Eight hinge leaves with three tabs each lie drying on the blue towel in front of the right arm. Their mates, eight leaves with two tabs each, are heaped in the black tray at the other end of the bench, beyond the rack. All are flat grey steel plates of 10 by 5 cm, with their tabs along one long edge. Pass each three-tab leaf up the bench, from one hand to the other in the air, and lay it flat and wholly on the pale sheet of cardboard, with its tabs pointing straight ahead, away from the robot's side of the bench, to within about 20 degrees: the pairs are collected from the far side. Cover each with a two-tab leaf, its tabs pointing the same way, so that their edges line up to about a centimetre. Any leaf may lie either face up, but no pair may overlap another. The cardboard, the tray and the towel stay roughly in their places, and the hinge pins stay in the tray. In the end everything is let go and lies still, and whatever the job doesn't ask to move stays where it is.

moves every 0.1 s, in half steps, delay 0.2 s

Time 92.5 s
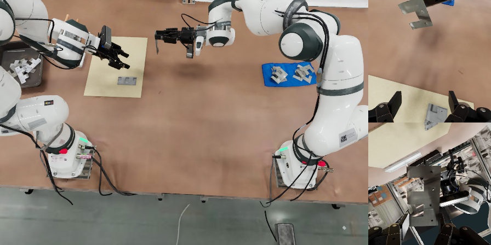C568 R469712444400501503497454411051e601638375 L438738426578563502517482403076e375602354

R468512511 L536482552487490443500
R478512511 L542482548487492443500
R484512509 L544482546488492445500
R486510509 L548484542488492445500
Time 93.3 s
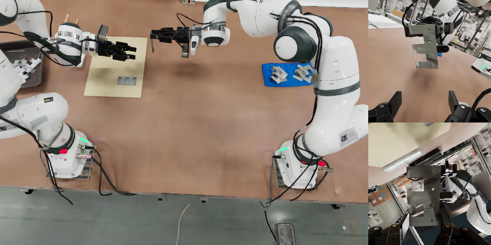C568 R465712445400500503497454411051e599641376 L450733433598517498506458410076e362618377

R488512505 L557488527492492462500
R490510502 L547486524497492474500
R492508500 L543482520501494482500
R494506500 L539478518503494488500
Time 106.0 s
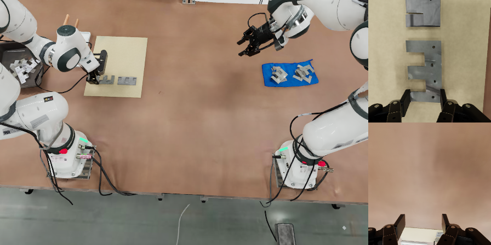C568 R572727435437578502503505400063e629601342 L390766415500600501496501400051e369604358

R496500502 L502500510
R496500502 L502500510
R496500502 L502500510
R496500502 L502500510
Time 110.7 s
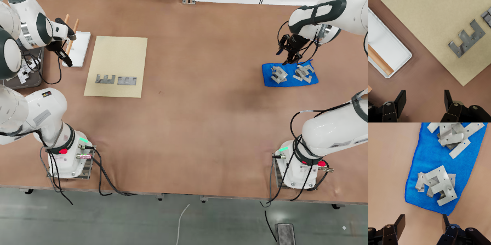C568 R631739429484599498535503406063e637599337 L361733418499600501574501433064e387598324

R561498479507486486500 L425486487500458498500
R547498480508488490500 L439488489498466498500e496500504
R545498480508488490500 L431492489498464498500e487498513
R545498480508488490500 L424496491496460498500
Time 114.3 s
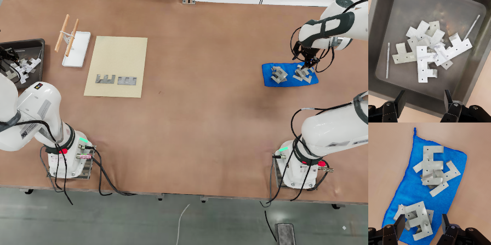C568 R651741425500600500546500411063e639598334 L293742416500600500588500548064e352602344

L496498498
L496498498
L496498498
L496498498
L496498498
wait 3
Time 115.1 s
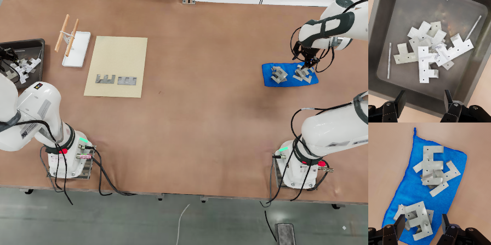C568 R651741425500600500546500411063e639598334 L292742415500600500588500548064e352602344

hold
hold
hold
hold
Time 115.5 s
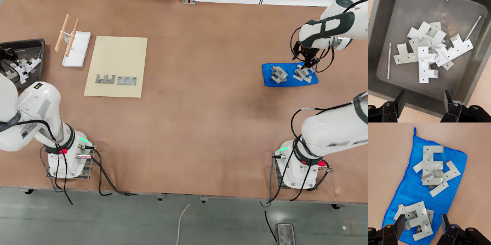C568 R651741425500600500546500411063e639598334 L292742416500600500588500548064e352602344

hold
R480512497500492504500 L500518498508500500500
R462524496500482508500 L498538496516500501500
R444544493503470512500 L498564498526498501500
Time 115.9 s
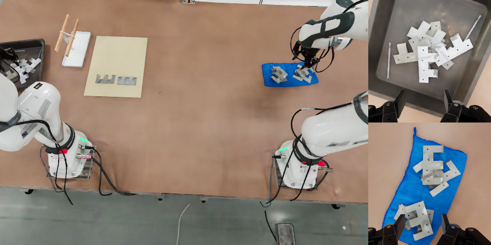C568 R650741425499600500547501412063e639598334 L292742416500600500588500548064e351602344

R436562493503462514500 L504584498534496498500
R452556496502470510500 L510568496528496497500
R464570500502470508500 L510566498524496499500
R472574505502472508500 L508556504520494499500
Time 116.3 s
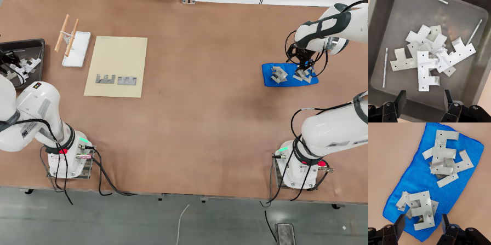C568 R641746423490600502561508421063e638599336 L291752416501599513588493547064e345605345

R480568507500476506500 L508542506516494501500
R486568509498484502500 L508540504510496502500
R490562510498492500500 L506536502508496502500
R493556514 L504532502506496502500
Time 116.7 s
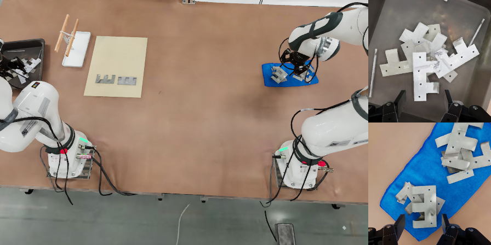C568 R638753422487599502569511428063e637601341 L291759417501598519588490547064e339608347

R495544514 L502524500504496502500
R497540516 L500520500
R499536518 L498518500
R499534518 L496516502
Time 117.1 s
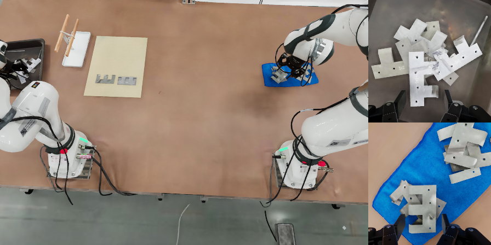C568 R637758421487599502569511429063e636603346 L292763418502598520588488547064e336610348

R499532518 L496514502
R497532518 L496516502
R497534518 L494516502
R497532516 L494516502
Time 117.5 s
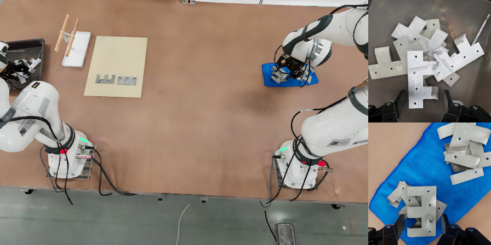C568 R637761421487599502569511429063e636604348 L292764418502598520587488547064e334611349

R497532516 L494514502
R499528516 L494510500
R499524516 L494506500
R499520516 L494504498
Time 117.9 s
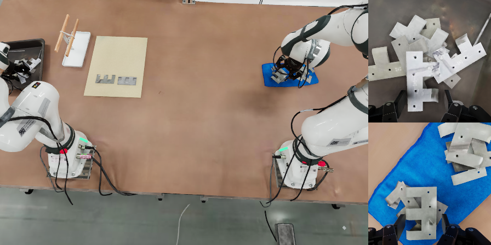C568 R637763421487599502569511429063e636605350 L292766418503598521587488547064e333612350

R499518516 L496502498
R499518516 L496502498
R499516514 L496502498
R498514510 L496502498
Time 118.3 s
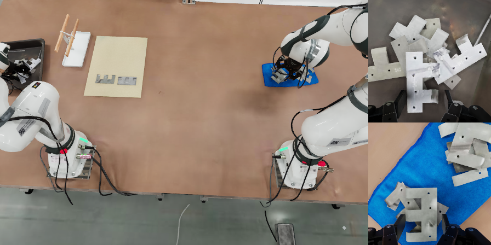C568 R637763422487599502570511429063e636605351 L292766419503598521587488547064e333612350

R498510506 L496502498
R498506504 L498504496
R500504504 L502504496
R500504502 L504502496
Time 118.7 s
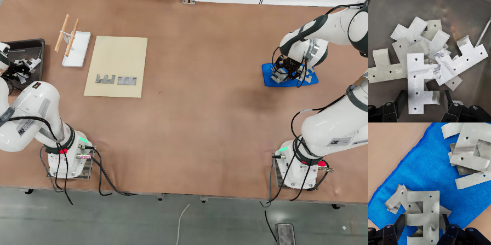C568 R637765423487599502570511429063e636606353 L291767419501598521587489547064e333612350

L504500494
L502498494
L502498494
L504498494
R500502502500500500469 L504498496500498500468
R500502502500500500469 L504498496500498500468
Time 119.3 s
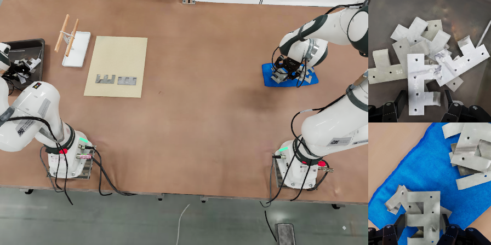C568 R637765423487599502570510429062e636607353 L291767419501598521587489547064e333613351

R500500502500500500470 L504498496500498500469
R500500500500500500480 L510496492500498498481
R500500500500500500480 L508496492500498498481
R500500500500500500480 L508496492500498498481
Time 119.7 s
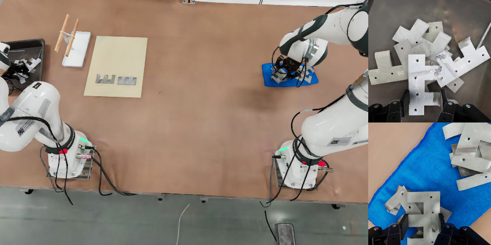C568 R637765423487599502570511429051e636607354 L291767419500598521587490547052e333613351

L508496492
L508496492
L508496492
L508496492
R500490500 L508484492
R500478500 L508474492
R498460498 L506456492
R498442496 L504438490
R494422492 L507420488
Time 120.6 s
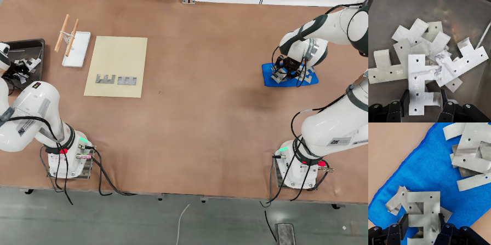C568 R637765424487599502570511429051e636606353 L291766420501597522587488549052e334612350

R489406488 L511406485
R481400485 L519406485
R475400481 L523408483
R481426477 L519432481
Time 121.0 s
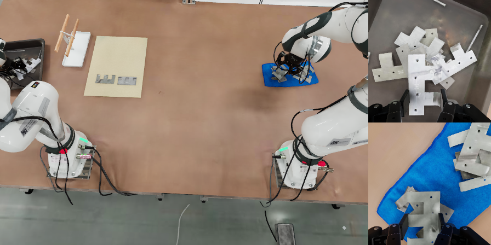C568 R635755427486599503570512430051e636603347 L293755420502597523586487549052e341607346

R489452472 L511456481
R497474468496504496490 L505474484
R503486468494504496490 L501484486
R503488470494504496490 L500488490
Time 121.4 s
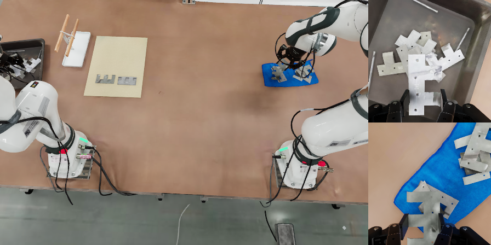C568 R633749427485599504570513430051e636601341 L295750419501598522587488548052e347603344

R501486472496502496490 L498486492
R501486474496502496490 L498486494
R501486474496502496490 L500486496
R501486474496502496490 L500486496
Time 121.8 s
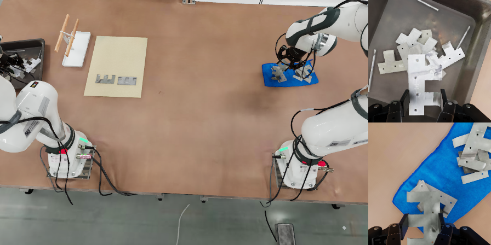C568 R633749427485599503570513430051e636601341 L295750419501598522587488549052e348603344

R501486474496502496490 L500486496
R501486474496502496490 L500486496
R499484478 L500486496
R497484484 L500486496
R498488490 L500486496
R500492494 L500490496
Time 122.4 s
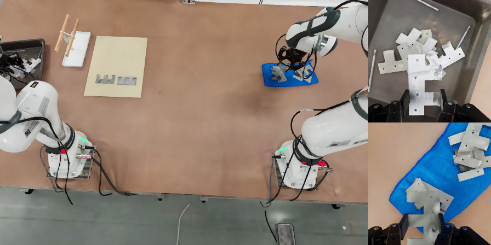C568 R634748424487599501570510430051e636600339 L295749419501598522587488548052e348603344

R502496496 L500494496
R502498496
hold
hold
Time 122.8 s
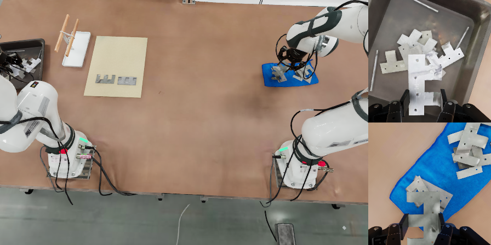C568 R633748424487599501570510429051e636600338 L295748418501598521587489548052e350602343

hold
hold
hold
hold
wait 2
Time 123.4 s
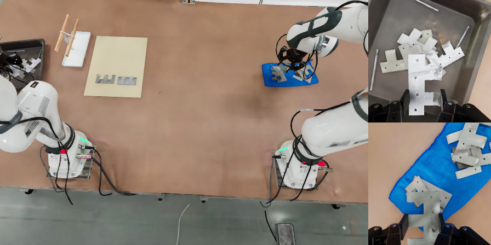C568 R634747423487599501570510429051e637600338 L295748418501598521587489548052e350602343

hold
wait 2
R482494503500504502490 L526486501498492498490
R462486504498506502490 L552470500496486498490
R464486504500506502490 L548470500496486498490
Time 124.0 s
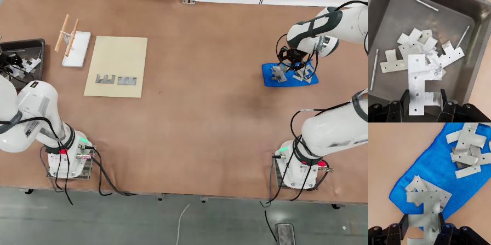C568 R633747423487599501569510429051e636599337 L295748418501598521587489548052e351602343

R450478506500508504490 L562458497496482498490
R444474508500510506490 L570452497496480498490
R442474507498510506490 L572454497496478498490
R430470509498512508490 L580450496494476498490
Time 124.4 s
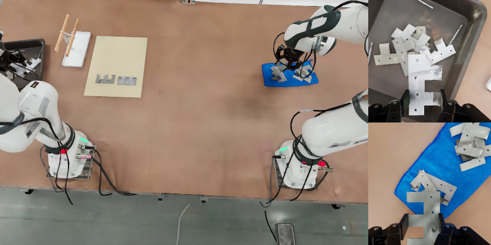C568 R627745423486599501566511426051e636599335 L303744418502598520583487554052e359600342

R420468512498512508490 L584448496494476498490
R419468516498512508490 L578450497494476500490
R413466516498514510490 L580450496494476500490
R411464518497516512490 L582452496496474500490
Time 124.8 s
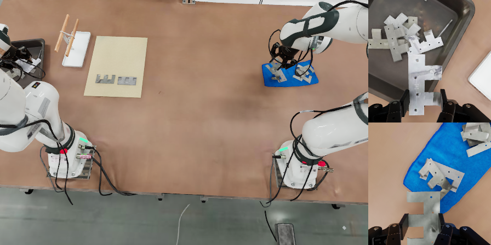C568 R616740423484599501562511422051e635598332 L316737418502599517576488564052e374598338

R415468518497516512490 L578456497496476500490
R413466518497516512490 L582458498496476500490
R409466518497516512490 L586458498496474500490
R411468518497514512490 L582460500496476500490
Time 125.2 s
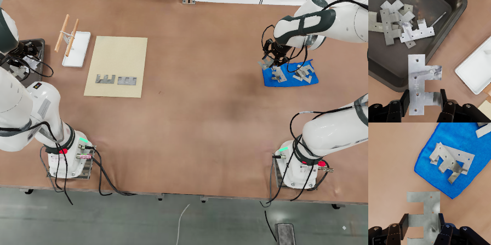C568 R607736424482598501556511418051e633598330 L327732417502599515569488572052e386598333

R407466518497514512490 L586464500496476500490
R405464518497516514490 L590468502498476500490
R409466518497516514490 L584474502498476502490
R407466516497516514490 L588480502498476502490
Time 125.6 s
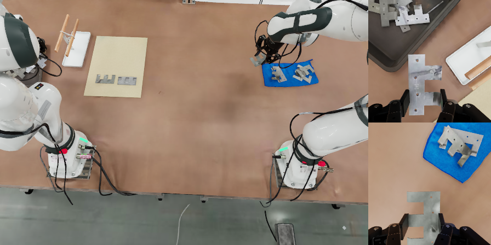C568 R594730425478598501549512414051e632597329 L341728417502599512559489580052e398600326

R405464516495516514490 L590486502498476502490
R409466516495514512490 L586490502498476500490
R407466516495514512490 L588498502498476500490
R403466516495516514490 L590504502498476500490
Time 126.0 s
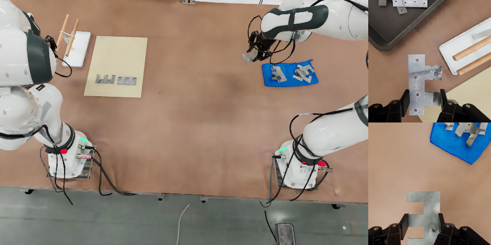C568 R584726426475597502543513411051e631597329 L353728416501600510551491586052e405603322

R407470516495514514490 L586506504498478500490
R405470516495514514490 L588514504498478500490
R401470518493516514490 L588518506498476500490
R405474518493514512490 L584520506498478500490
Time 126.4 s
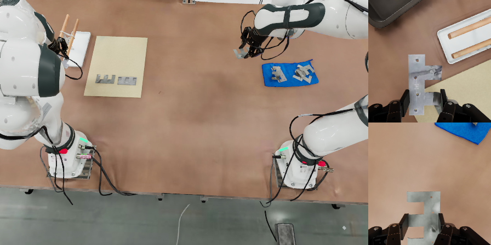C568 R573721426472596503537513408051e630597328 L365730416501600507541493591052e409605318

R401474520491514512490 L584524508498476502490
R397476523491514514490 L587528510500476502490
R401482524491514514490 L583528514500478500490e490494508
R397484525491514514490 L587534518502478500490e483490521
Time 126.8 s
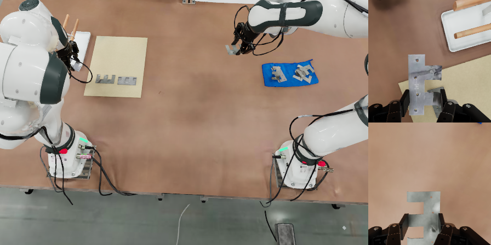C568 R562714426469595503530513405051e628598328 L376736414500600503529497596052e412606318

R393486525491514514490 L591540522502478496490
R395486525491514514490 L593542524502478494490
R391484525489514515490 L595548526500478490490
R387482525489514515490 L597550530499478488490
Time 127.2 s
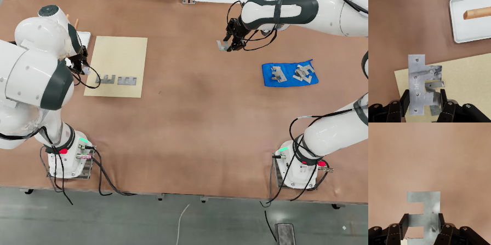C568 R551710427466594504523512403051e627598329 L385742412495600502519499598052e414607319

R395484525489512515490 L594542534499480486490
R391484525489514515490 L592542536501480486490
R389482525487514515490 L590540538503480484490
R397486523489512515490 L584534538503484486490
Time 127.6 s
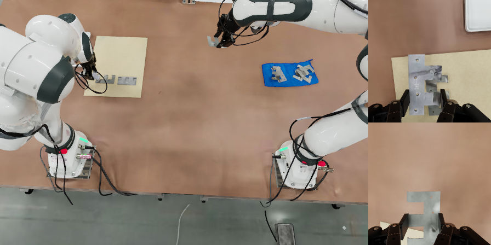C568 R538704428463593504515510402051e624599332 L393753411493600498508502600052e414607327

R393484523489512515490 L576532539505488484490
R389484525487514515490 L570532543507492486490
R405490522489510513490 L564520543507496486490e490502546
R407490524489510513490 L558512543507500486490
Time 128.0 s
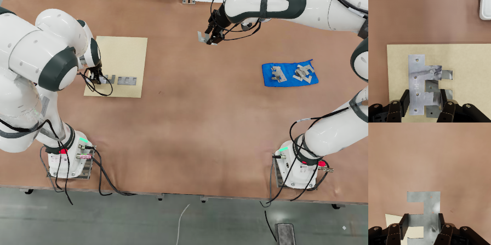C568 R528700429460591504508508401051e621600335 L397761410494600497501504600052e415608335

R411494524488510511490 L552504548509502488490
R421496524488508511490 L546498550512502489490
R425498521490506508490 L542494550512504491490
R433502521490506508490 L540490552512504493490
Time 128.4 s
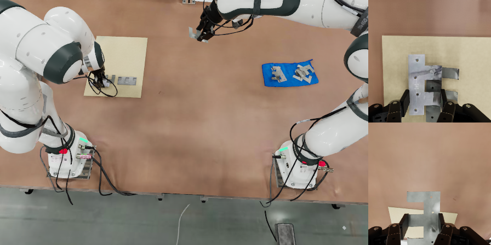C568 R517696429457590503503505400051e619602338 L399766409497600495499505600052e416610341

R500500500500500500490 L500500500500500500490
R500500500500500500490
R504502500 L500498500
hold
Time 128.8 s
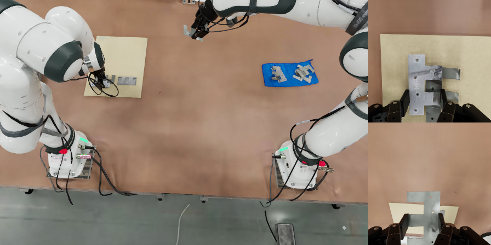C568 R515694429456590503501504400051e618602339 L399766409498600495499505600052e416610341

R500508502
R500512502
R500514502
R500512502
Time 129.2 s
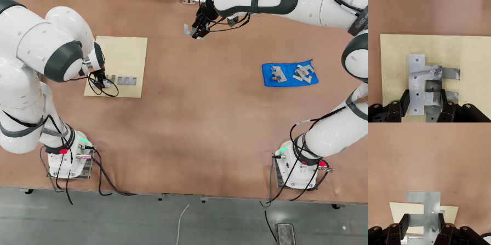C568 R515693429456590504502505400051e618602338 L399766409498600495499505600052e416610341

R498512504
R498512504
R498512504
R498512504 L500484500
R498512504 L500472500
R498512504 L506462508502502500490
R498510504 L525452523506504498490
R498508506 L550456546510506496490
R496506506 L564466553510506494490
R494504504 L567474555508504492490
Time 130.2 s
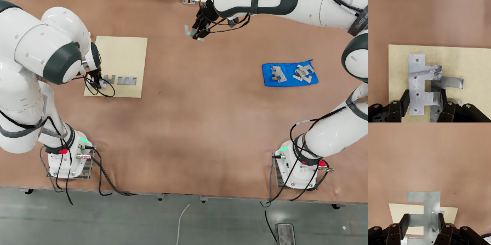C568 R515694429456590503501504400051e618602338 L395764408496600495499505600052e415609339

R492504504 L563482557508504492490
R492504504 L557488556510504492490
R492504504 L548488552508502494490
R492504504 L542490550510502494490e499502512
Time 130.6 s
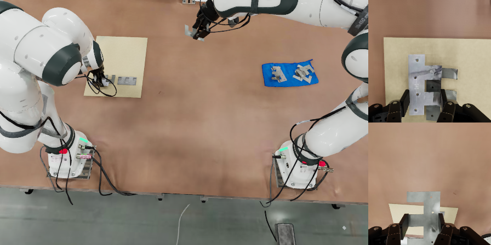C568 R516694429456590503501504400051e618602338 L399764410497600496500504600052e416610339

R492504504 L542490550510502494490
R492504504 L540490550512502493490
R494504504 L538492552512504495490
R494504504 L534492555512504495490
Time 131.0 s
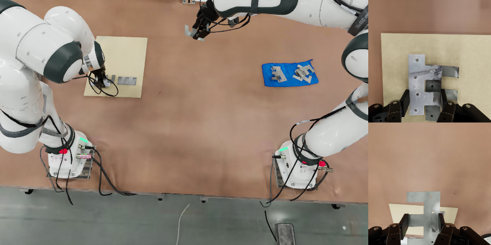C568 R516694429456590503501504400051e618602338 L400766409498600495499505600052e416610341

R494504506 L534492555512504497490
R494502504 L534494553512504497490
R492500504 L534494553510504498490
R492500504 L534494553510504500490
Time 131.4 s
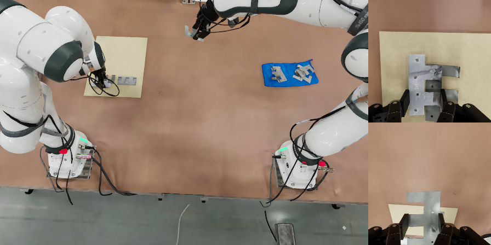C568 R516695429456590503501504400051e618602338 L400766410499600495499505600052e416610341

R492500504 L534494553510504500490
R494500506 L534494553510504500490
R494500506 L534494553510504500490
R494500506 L534494553510504500490
R494498506 L534494553510504500490
R492498506 L534494553510504500490
R492498504 L534494553510504500490
R492498504 L534494553510504500490
R492498506 L534494553510504500490
R494498506 L534494553510504500490
R494498506 L534494553510504500490
R494498506 L500500500500500500490
R494498506
R492498506 L500498500
R492498504 L500496500
R494498504 L500494498
R494498502 L502492498
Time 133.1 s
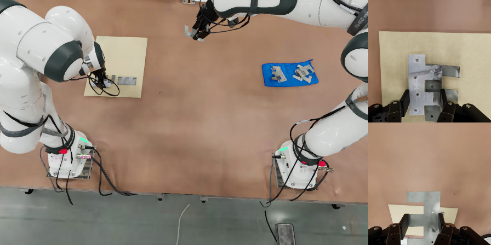C568 R515695429456590503501504400051e618602338 L400767410499600495499505600052e416610341

R494496502 L502482498
R494496502 L502468498e475478475
R494496502 L504454500
R496498502 L518444509504504500490
R496498502 L533440519506504496490
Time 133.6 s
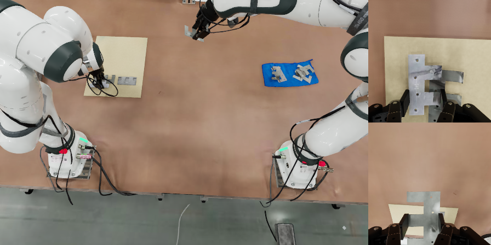C568 R515695429456590503501504400051e618602339 L396765407498600494498506600052e415610339

R496498502 L541444518508504494490
R496498502 L543450516506504492490
R496498502 L547460524506504492490
R496500502 L551468530504504492490e471484489
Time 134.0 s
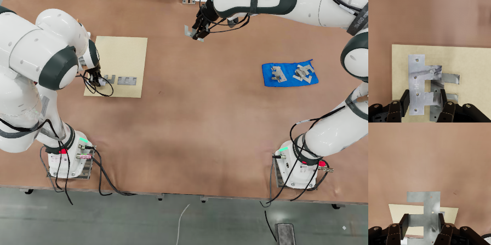C568 R515695429456590503501504400051e618602339 L395758408497600497499503600052e414608333

L549476530504504494490e476488499
L552480536504504494490
L552482540504504494490
L554484544504504494490
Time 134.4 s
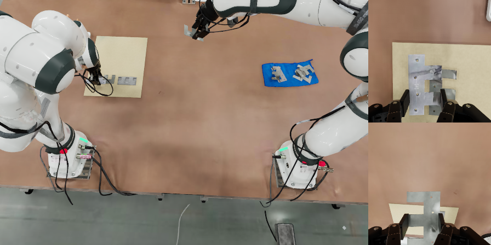C568 R515695430456590503501504400051e618602339 L397757409497600497499503600052e414607331

L548484542504504494490
L546484546506502494490
L546484548506502494490
L546484550506502494490
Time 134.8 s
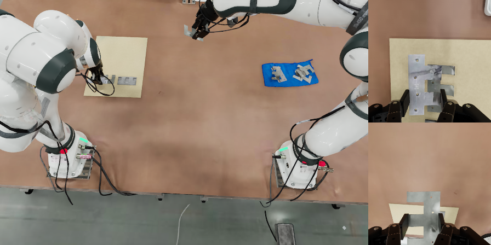C568 R515695430456590503501504400051e618602339 L398758410497600497500503600052e414608332

L546482548506502494490
L542480546508502494490
L540478542508502494490
L540478540508502494490
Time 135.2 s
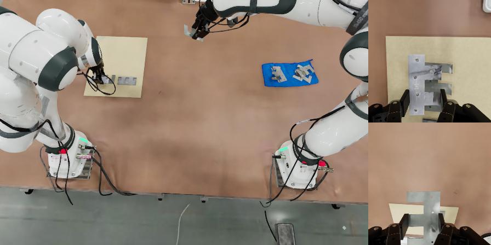C568 R515695430456590503501504400051e618602339 L399759411498600497500503600051e414608334

L540478538508502494490
L540478538508502494490
L540478540508502494490
L540478540508502494490
L540476540508502494490
L538476540508502494490
L538476540508502494490
L538476540508502494490
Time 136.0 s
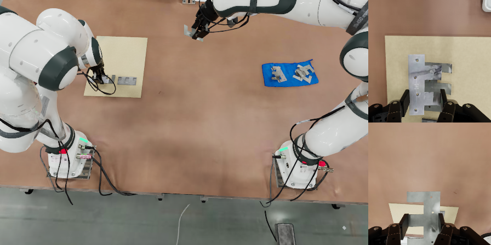C568 R515695430456590503501504400051e618602339 L399759411498600497500503600051e415608334

L538476540508502494490
L500500500500500500490
L500500500
L496502494
L502500496
L506500496
